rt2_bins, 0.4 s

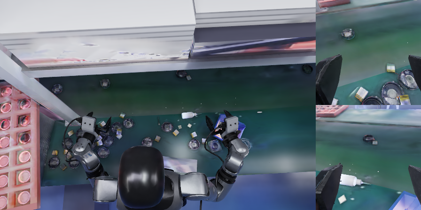R 272 -285 156, 92 29 -26, 28 -96 -8, 80. L 293 208 139, 89 -28 -36, -30 -96 0, 80. Camera 6 -29 1000, 36 -1 -93, -4 -100 0

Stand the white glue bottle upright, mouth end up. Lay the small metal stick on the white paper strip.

0 166 123 107 143 148 93 101 131 108 125 156 140 96 0
